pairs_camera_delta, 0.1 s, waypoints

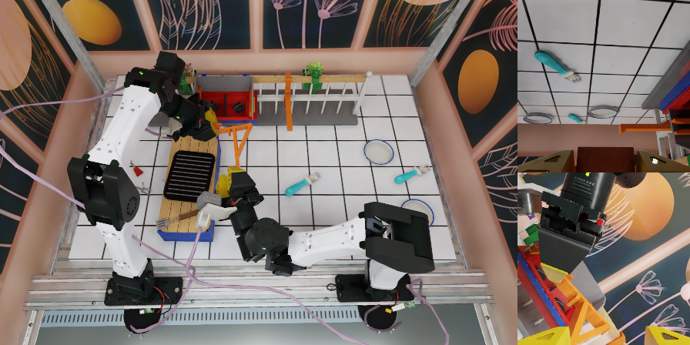R -68 6 762, -34 -88 33, 51 -47 -72, 37. L -119 -118 895, 61 30 74, -11 -89 45, 26. Camera 945, 0 -48 -88

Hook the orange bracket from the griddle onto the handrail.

R: position x=-21 y=+22 z=+24 rotation rx=+4.8 ry=+19.8 rz=-4.8 grip=-1 | L: position x=+1 y=-1 z=+3 rotation rx=+0.4 ry=+0.3 rz=-0.3 grip=-13
